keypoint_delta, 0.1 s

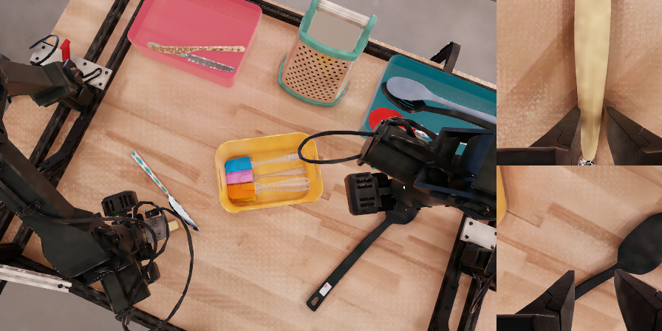R 241 548 43, 1 100 0, 99 -1 11, 24. L -222 685 -38, 0 100 1, 33 1 -94, 15. Camera 700, 0 99 17, 100 0 0

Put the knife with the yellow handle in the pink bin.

R500500500495500499504500500 L499493500496499514506499486
